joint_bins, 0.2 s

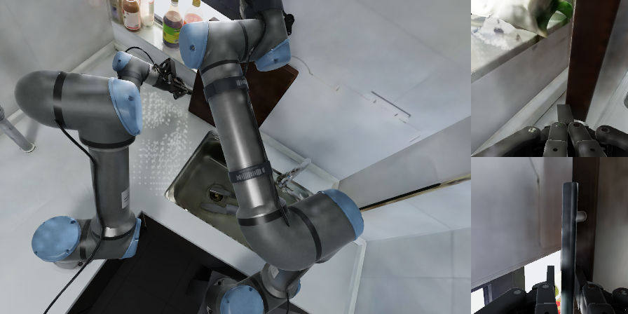R joints -47 -110 -51 -85 61 135, 690 18 716, 59 -10 -80, -79 12 -60, 19. L joints -67 -123 -105 -31 30 76, 711 182 313, 42 -76 -50, -87 -49 0, 0. Camera 4 0 1210, 48 -11 -87, 31 -91 28

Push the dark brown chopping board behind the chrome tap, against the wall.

126 132 122 131 129 125 55 125 128 126 136 129 121 0
